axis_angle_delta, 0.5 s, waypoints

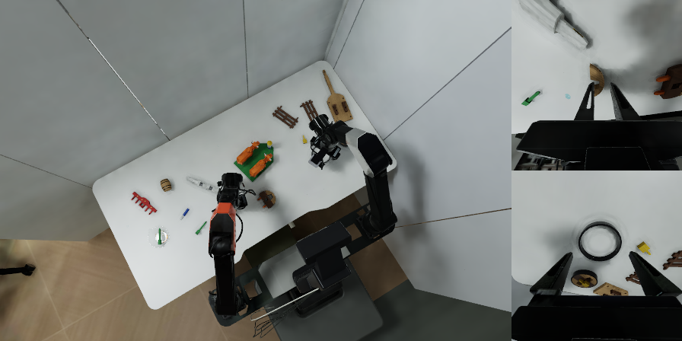R 346 -287 47, 0 0 -100, 89 46 0, 94. L 316 144 29, 0 0 -100, -21 -98 0, 26. Camera 119 148 1462, 20 -10 -98, -46 -89 0

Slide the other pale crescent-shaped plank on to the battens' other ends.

right position: 0.0 0.0 0.0; rotation: -0.01 1.00 0.02 0.1; gripper: 9.5
left position: -0.1 0.0 -1.4; rotation: -0.46 0.48 0.74 0.5; gripper: 2.2
